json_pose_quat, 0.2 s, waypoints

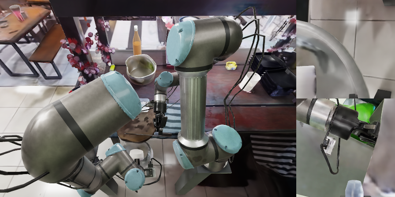R 126 -78 114, -92 5 -39, 37 39 -84, 20. L -28 43 -34, 35 3 -94, -94 -6 -35, 3. Camera -265 -13 901, 63 0 -78, -1 -100 0
{"right": {"position": [0.126, -0.078, 0.114], "rotation": [0.475, -0.470, -0.687, 0.286], "gripper": 0.020}, "left": {"position": [-0.028, 0.043, -0.034], "rotation": [0.130, -0.717, 0.675, -0.118], "gripper": 0.003}}

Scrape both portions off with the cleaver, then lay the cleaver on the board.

{"right": {"position": [0.117, -0.077, 0.115], "gripper": 0.000}, "left": {"rotation": [0.131, -0.717, 0.675, -0.119], "gripper": 0.000}}
